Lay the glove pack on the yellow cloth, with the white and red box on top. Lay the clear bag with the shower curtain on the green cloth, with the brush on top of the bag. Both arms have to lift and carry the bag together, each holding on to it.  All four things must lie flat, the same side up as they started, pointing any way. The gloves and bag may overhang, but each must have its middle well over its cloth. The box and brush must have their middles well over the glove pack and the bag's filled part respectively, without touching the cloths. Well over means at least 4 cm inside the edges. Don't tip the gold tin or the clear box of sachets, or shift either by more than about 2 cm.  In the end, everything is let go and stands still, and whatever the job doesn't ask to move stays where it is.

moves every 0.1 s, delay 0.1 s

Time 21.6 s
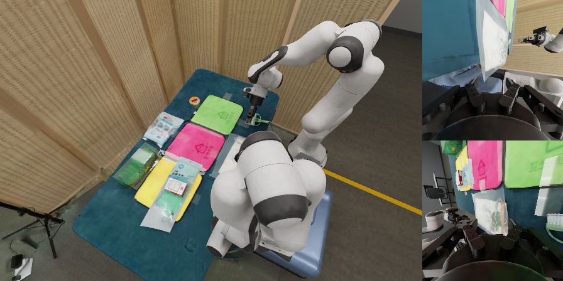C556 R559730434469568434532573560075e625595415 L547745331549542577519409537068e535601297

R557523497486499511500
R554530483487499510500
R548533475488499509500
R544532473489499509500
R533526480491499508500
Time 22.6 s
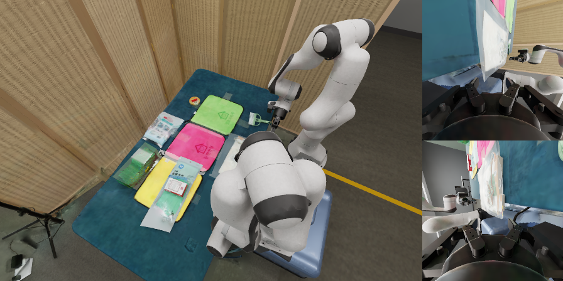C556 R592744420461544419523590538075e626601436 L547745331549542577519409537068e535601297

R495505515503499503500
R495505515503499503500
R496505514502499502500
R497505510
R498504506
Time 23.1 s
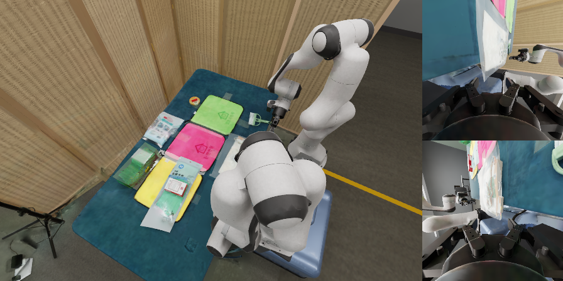C556 R592744423461545420521589540075e626601436 L547745331549542577518409537068e535601297

R500503502
hold
hold
hold
hold
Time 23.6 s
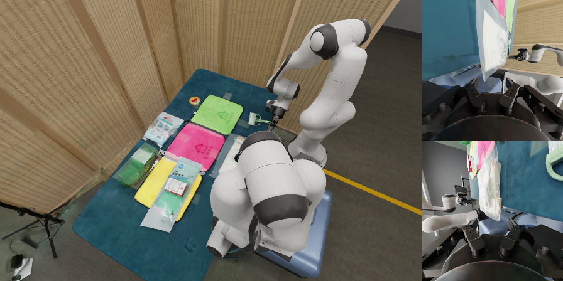C556 R591745424461545420520589540075e625603439 L547745331549542577518409537068e535601297

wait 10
R500499498
R500499498
R500500497
R499508494 L502508503
R497517492 L504517506
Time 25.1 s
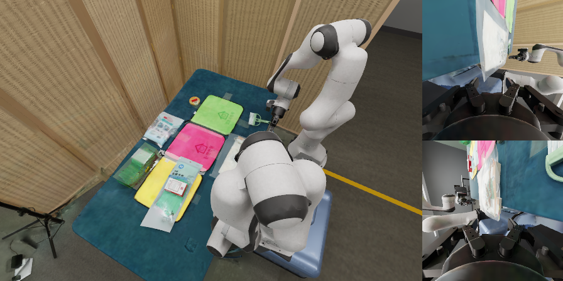C556 R591745424461545420520589541075e625603439 L547745331549542577518409537068e535602297

R494529489 L506529510
R491539486 L509540510
R486541482 L511545511
R484539479 L511545512
R481531478 L511538515
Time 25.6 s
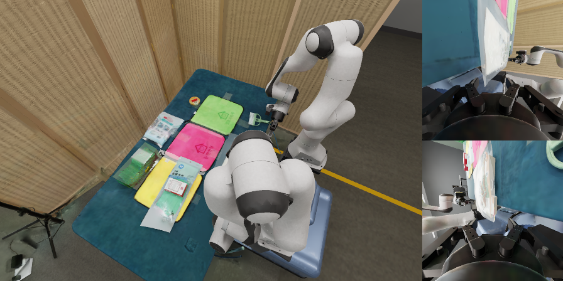C556 R591752420461546420521589541075e622606444 L549750337547540578517409537068e528606301

R479523479 L510531517499503501500
R481516486 L507524511499503501500
R482511488 L506518510499502502500
R483508489 L505515508499502503500
R484507489 L505514508498501503500
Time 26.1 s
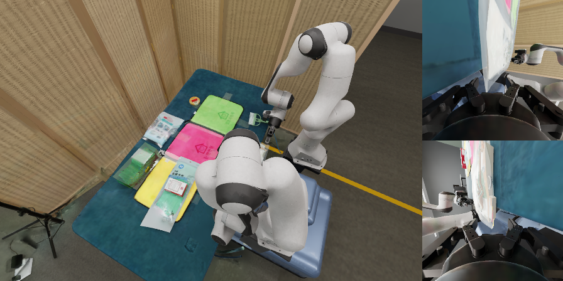C556 R587757414461545419521589540075e618611449 L552756344549539578515408536068e520612307

R487507489 L505513506498502503500
R489507488 L506513505498502503500
R490507488 L506512504498502503500
R489506488 L506512504498501503500
R489506488 L506512504498501503500
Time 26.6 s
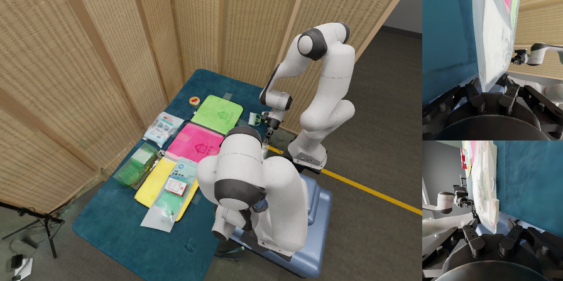C556 R584757411461545420521589540075e616611448 L552756348549539578516408536068e521612309

R490506489 L506512503498501502500
R491506491 L506512501498501503500
R493506494 L505512498498501503500
R494506495501501501460 L504512496498501503460
R494506496501501501460 L504512496498502503460
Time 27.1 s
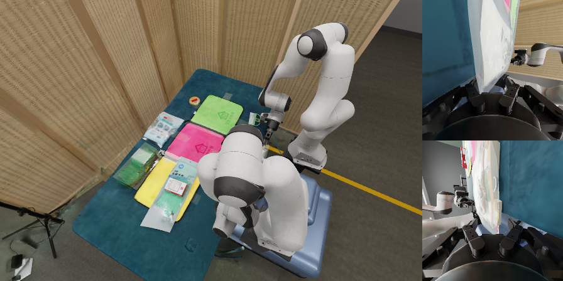C556 R583757409461545419521589540073e615611448 L553756350549539578515408536066e521612310

R494506496501501501460 L503512495498502503460
R496506496501500501460 L503511496499501503460
R497505497500500501460 L504509497499501502460
R498503498500500500460 L503506499500501501463e495506508
R498500498499500501467 L503504500500501500472
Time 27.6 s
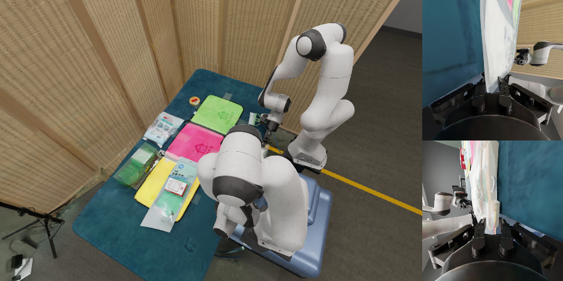C556 R582759408460546421521589541029e614611448 L554758349548542577518409538024e520613311

R497499499499500501476 L501500502501501499480
R497499500499500501476 L501498503502501499482
R497498500499500500476 L501497503502500499482
R497498500 L501496503502500499482
R497498500 L501495503
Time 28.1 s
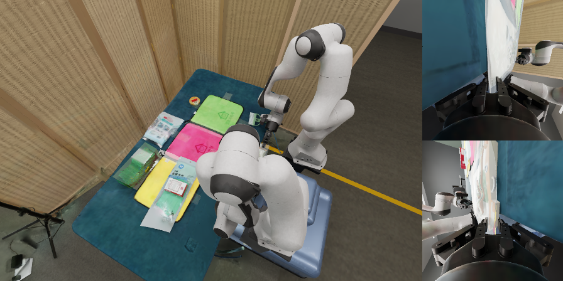C556 R582759408460546421520589541024e614612449 L554760348549543576519410539018e519614312

R497498500 L501495503
R497498500 L501495503
R497498500 L501495503
R497498500 L501495503
R497498500 L501495503
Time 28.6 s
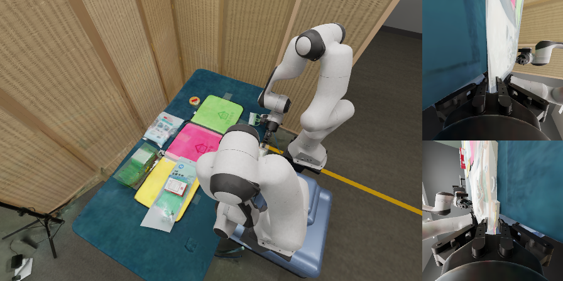C556 R582759408460546421520589541024e614611448 L554760348549543576519410539018e520614312

R497498500 L501495503
R497498500 L501495503
R497498500 L501495503
R497498500 L501495503
R497498500 L501495503
R497498500 L501495503
R500488498499501500490 L501486503502502499490
R502478496499503500490 L500476502502503499490
R503466496499504500490 L498464503502504499490
R504455496499505500490 L497453504501505499490
R498451507500504500490 L493449515500504499490
R493451518 L489449525
R486458532 L485456538
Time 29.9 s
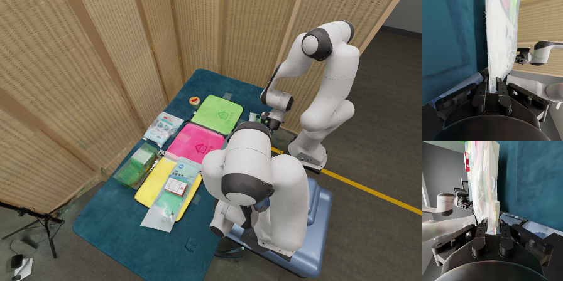C556 R581752409457545422520589540023e617606442 L551753349551541575519409537017e527608310

R483466541 L484464546500500500490
R481474550499499498490 L485471554
R480480556498498498490 L485476559500499498490
R480484563497498498490 L486479566499498497490
R480487567497498498490 L486481570499498497490
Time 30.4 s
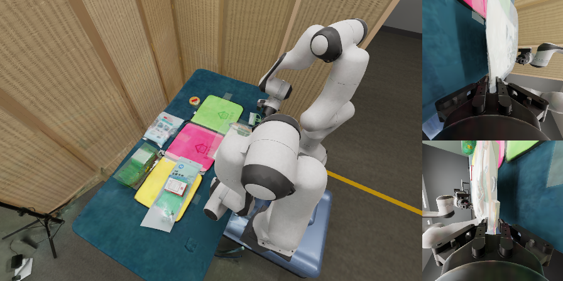C556 R573742425457547423520588543024e621602435 L544744366550542576521409536017e539601311

R480491570496498498490 L486483573499498497490
R480493571496497497490 L485485574498498498490
R480496572496498497490 L484488575498499497490
R480498572496498497490 L483491576498500497490
R481501573496499497490 L482494578498500497490
